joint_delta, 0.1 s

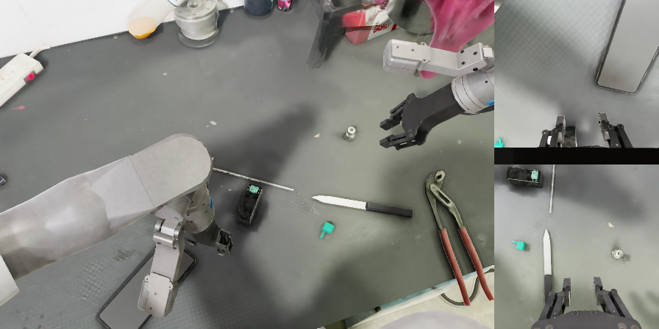R joints 112 85 -105 -106 42 47 64, 399 -297 155, 25 43 -87, 86 -51 0, 30. L joints -117 28 116 -107 10 -54 -54, 340 54 83, 0 -5 -100, 64 77 -4, 45. Camera 133 59 713, 46 -17 -87, -34 -94 0

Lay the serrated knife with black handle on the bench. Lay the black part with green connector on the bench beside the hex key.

done
